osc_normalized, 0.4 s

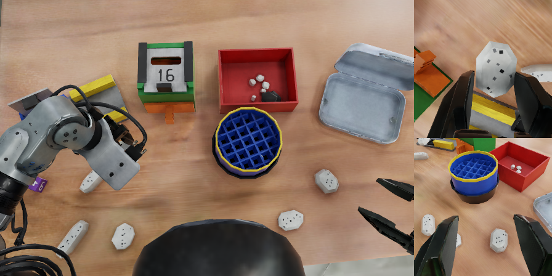R 147 -237 157, 59 70 -40, 73 -67 -9, 49. L 253 159 89, -2 -25 -97, -63 76 -18, 35. Camera 113 16 689, 25 -1 -97, -4 -100 0

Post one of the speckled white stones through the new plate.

[0.000, 0.000, 0.000, 0.000, 0.000, 0.000, -0.23, 0.147, -0.076, 0.099, 0.066, -0.186, -0.063, 1.00]
